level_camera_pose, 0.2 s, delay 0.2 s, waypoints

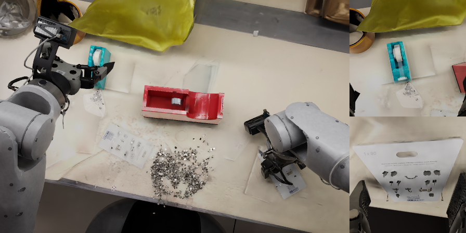R 278 918 21, 14 94 -32, 91 0 41, 90. L -195 711 260, 26 60 76, 94 1 -33, 121. Camera 926, 0 99 17, 100 0 0
R570730255514594468591500541090 L451678315526560576594501467121

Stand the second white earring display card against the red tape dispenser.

R570730255515594468591500541067
